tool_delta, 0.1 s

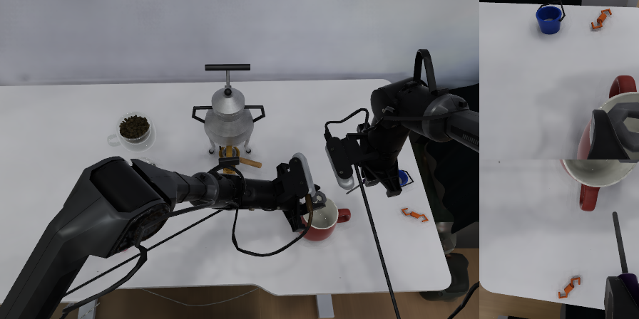R 254 630 316, 12 99 -4, -19 6 98, 12. L 169 721 311, 85 50 16, 18 1 -98, 31. Camera 850, 1 87 49, 100 -1 0

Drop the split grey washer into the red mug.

R500500500500500500488 L493512508499500499469
